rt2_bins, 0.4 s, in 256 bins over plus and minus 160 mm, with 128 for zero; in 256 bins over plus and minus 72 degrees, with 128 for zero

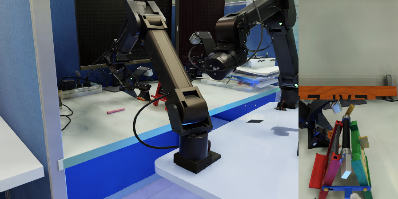R 184 70 156, 92 -19 -35, -19 -98 1, 26. L 459 56 12, 5 -67 -74, -100 -3 -4, 80. Camera -294 702 267, 71 -65 -26, -68 -74 0

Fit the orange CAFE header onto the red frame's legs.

0 128 128 128 128 128 128 179 128 128 127 128 130 128 183
